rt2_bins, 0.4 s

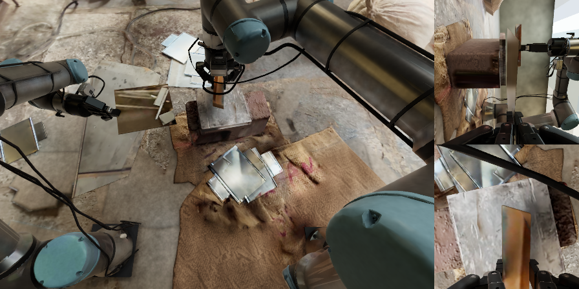R 511 3 247, 0 0 -100, 1 100 0, 34. L 435 355 191, -22 -97 2, -1 3 100, 5. Camera 80 2 776, 38 1 -93, 1 -100 -1

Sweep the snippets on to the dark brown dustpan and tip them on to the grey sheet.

0 178 83 127 128 128 92 255 147 185 116 127 128 149 255
